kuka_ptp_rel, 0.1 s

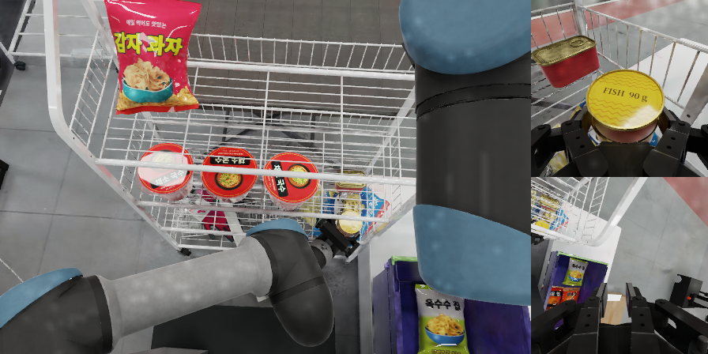R joints -179 -112 117 -107 -123 -23, 373 -247 361, 19 -54 -82, 28 -77 57, 22. L joints -244 30 57 -235 -71 -12, 471 -234 -467, 64 -58 -50, -67 -74 0, 71. Camera 149 7 756, 36 3 -93, 7 -100 0

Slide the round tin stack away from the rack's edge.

R: GRIP(22.0)
L: PTP_REL {A1 -0.07, A2 0.03, A3 0.01, A4 -0.02, A5 0.06, A6 -0.04}
L: GRIP(30.8)
